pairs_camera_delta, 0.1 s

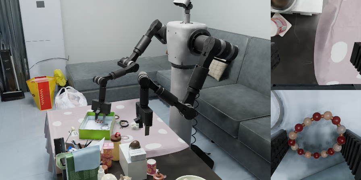R -256 218 1969, -12 97 21, -88 -20 42, 57. L 47 220 1512, 0 93 36, -36 -33 87, 80. Camera 916, 0 -94 -34

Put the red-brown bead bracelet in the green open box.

R: position x=+1 y=+0 z=+0 rotation rx=+0.1 ry=-0.1 rz=-0.1 grip=+13 | L: rotation rx=+0.0 ry=-0.1 rz=+0.0
